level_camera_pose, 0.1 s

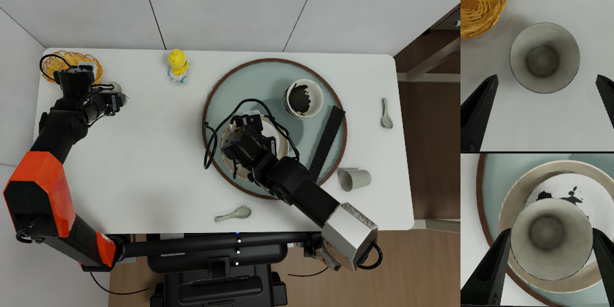R 84 697 154, -9 83 55, 98 -2 19, 67. L -319 760 295, 0 82 58, 100 1 0, 86. Camera 853, 5 98 17, 100 -5 0
R521674289491583555598498519067 L420690324500582558600501500086

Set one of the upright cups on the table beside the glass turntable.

R512674285487582556597499523026 L420690324500582558600501500087
